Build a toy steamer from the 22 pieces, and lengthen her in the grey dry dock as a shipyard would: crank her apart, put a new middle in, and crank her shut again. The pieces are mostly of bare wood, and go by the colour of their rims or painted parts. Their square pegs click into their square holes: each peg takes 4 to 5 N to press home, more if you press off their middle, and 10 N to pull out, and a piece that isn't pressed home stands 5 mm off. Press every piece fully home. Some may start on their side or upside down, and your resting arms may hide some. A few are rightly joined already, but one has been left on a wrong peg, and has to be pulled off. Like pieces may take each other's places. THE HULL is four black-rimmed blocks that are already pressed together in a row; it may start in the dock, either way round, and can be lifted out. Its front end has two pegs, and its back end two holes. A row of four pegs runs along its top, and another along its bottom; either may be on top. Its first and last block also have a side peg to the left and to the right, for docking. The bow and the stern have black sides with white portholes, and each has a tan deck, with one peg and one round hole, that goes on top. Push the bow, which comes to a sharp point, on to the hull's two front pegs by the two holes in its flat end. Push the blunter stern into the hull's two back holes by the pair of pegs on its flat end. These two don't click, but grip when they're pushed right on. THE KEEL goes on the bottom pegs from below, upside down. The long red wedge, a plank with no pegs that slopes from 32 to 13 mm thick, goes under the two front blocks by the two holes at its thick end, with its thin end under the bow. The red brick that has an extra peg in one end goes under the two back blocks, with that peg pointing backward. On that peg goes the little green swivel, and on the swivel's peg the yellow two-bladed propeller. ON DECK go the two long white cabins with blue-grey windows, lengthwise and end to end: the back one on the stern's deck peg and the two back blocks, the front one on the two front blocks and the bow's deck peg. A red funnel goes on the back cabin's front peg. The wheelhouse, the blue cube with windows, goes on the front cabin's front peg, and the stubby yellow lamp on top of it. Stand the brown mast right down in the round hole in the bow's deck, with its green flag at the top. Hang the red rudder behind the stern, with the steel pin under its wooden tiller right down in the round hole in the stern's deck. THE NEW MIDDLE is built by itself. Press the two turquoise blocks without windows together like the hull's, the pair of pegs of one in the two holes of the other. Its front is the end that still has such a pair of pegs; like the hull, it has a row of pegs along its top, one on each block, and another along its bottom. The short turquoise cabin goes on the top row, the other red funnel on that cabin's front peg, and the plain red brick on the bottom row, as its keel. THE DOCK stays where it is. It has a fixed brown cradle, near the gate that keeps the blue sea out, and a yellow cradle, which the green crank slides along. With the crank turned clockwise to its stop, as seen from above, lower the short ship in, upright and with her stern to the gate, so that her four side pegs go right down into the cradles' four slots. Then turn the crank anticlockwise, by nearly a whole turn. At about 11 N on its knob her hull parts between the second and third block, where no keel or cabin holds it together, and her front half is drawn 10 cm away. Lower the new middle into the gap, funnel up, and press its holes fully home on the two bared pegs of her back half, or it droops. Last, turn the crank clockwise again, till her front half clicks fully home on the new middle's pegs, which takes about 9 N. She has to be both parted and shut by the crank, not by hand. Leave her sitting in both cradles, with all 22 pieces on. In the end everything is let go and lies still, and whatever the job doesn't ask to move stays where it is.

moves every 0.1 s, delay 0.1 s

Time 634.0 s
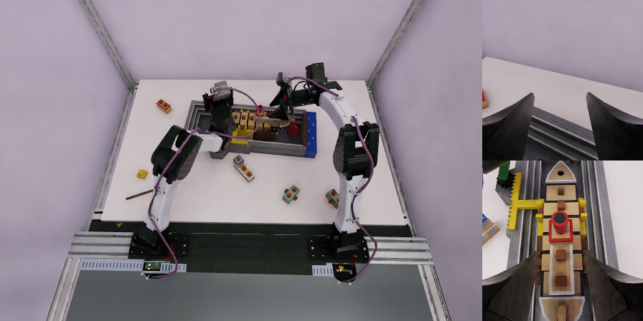C561 R517696409408535515514496599053 L464692435468482593594499533060

R499501499
R499502499
R499502499
R499502499 L498497488498502500494
R499502499 L497494476495505501494
R499502499 L495491463492507500500
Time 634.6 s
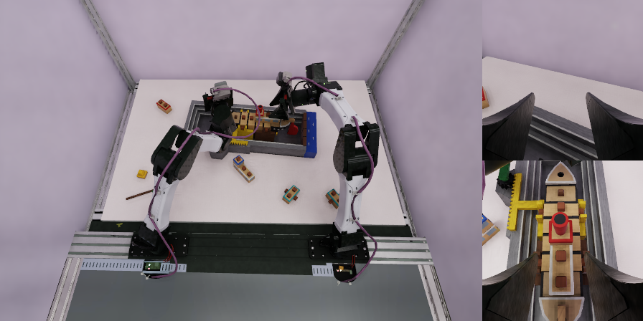C561 R517696409408535515514496599053 L462695432468485594594502533055

R499502499 L495479457493509499500
R499502499 L501475463495510497500
R499502499 L502485462493511497500
L501498461490511498500
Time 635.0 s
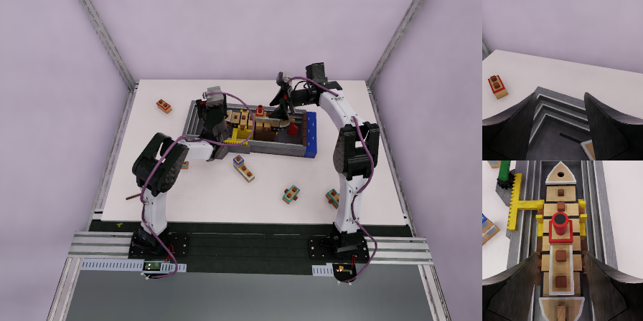C561 R517696409408535515514496599053 L459687420473490596596502527055

L500508462488510500500
L499509460487510499500
L500510458486511498500
L499513459486510498500
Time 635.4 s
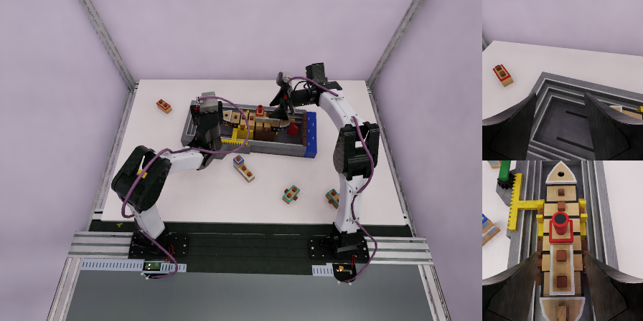C561 R517696409408535515514497599053 L458688409481501598598504519055

L498518458484510498500
L498523458482510498500
L497528463482510499500
L497532464481509498500
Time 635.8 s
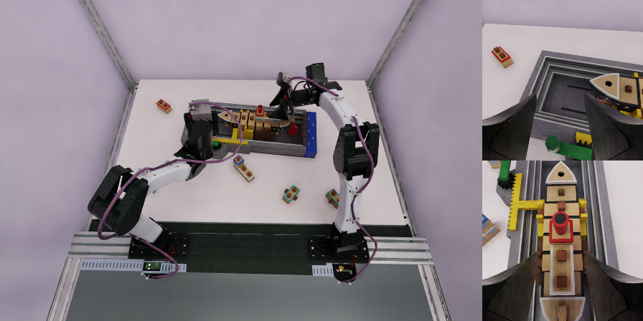C561 R517696409408535515514497599053 L456690397490514599599503510055

L498533467482508498500
L498535469482507498500
L499528477486505499500
L499524481488504499500
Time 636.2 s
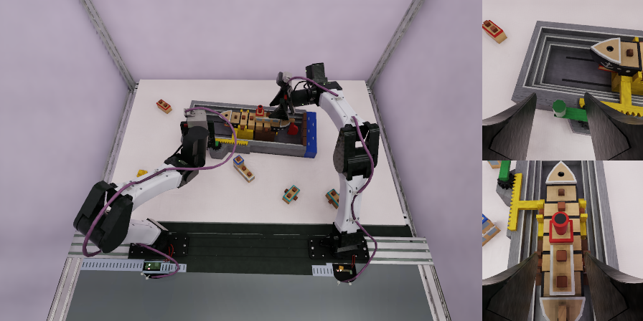C561 R517696409408535515514497599053 L455697389496527596600503503055

L499522484490503498500
L498520484490503498500
L498517485492502498500
L499514487493502498500
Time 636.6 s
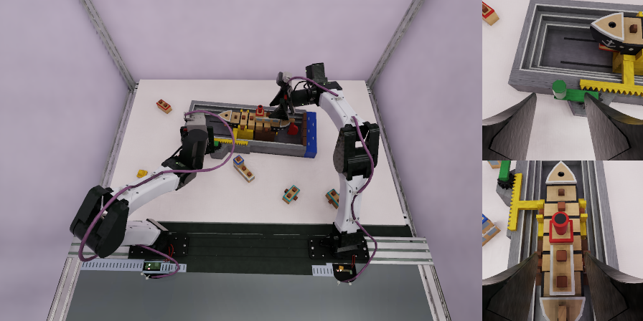C561 R517696409408535515514497599053 L455701385499535594600502500055

L499513489494502498500
L498513490494501499500
L498513490495501499500
L497512490495501499500
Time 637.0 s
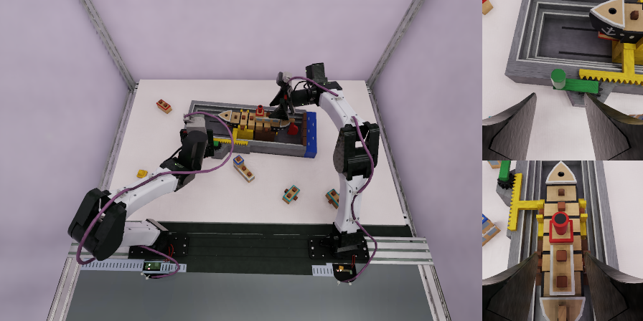C561 R517696409408535515514497599053 L455704383500539592600502499055

L498510492496501498500
L499507495497501498500
L499505497
L498504497
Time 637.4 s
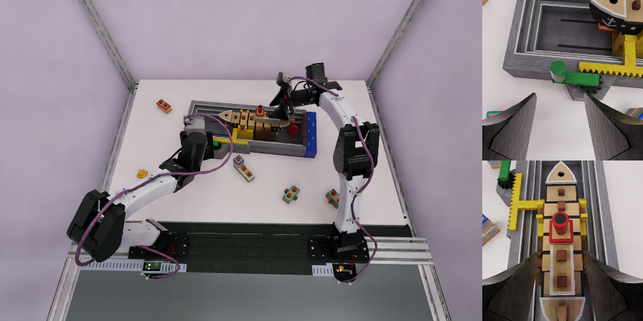C561 R517696409408535515514497599053 L455705382502542591600501497055

L497504498
L497504498
L497503498
L497503498
L497503498
L497503498
L497503498
L497503498
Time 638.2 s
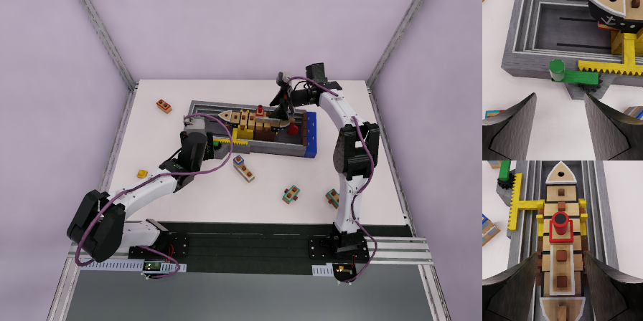C561 R517696409408535515514497599053 L455705382502542591600500497055

L497503499
L497503499
L498502499
hold
hold
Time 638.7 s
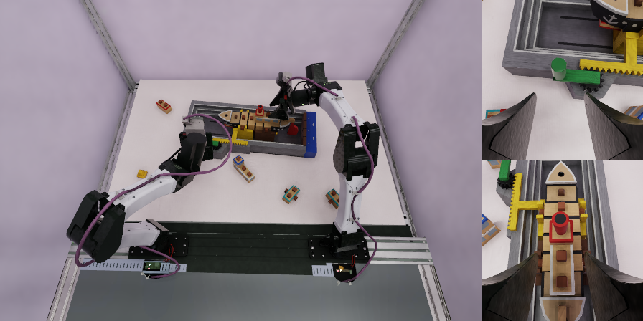C561 R517696409408535515514497599053 L454706382502543590600500498055

L500505508
L500508516
L500508517
L503508520
L506501520
L507496521504501499500
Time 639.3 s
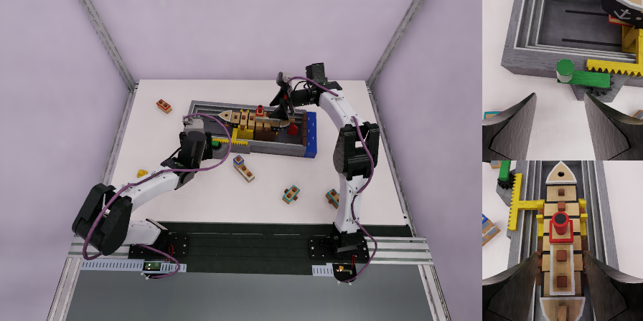C561 R517696409408535515514497599053 L453711384501546589600500499055

L506494521504501499500
L507491521505501499500
L507489522505502499500
L507490521505502499500
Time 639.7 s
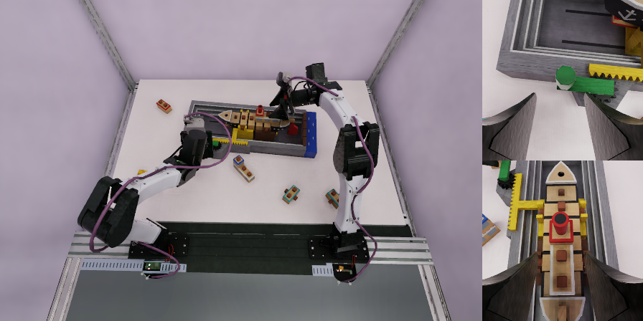C561 R517696409408535515514497599053 L453713387500546589600500499055

L506490520505502500500
L506490520505501499500
L506491520505500499500
L506491520505500498500
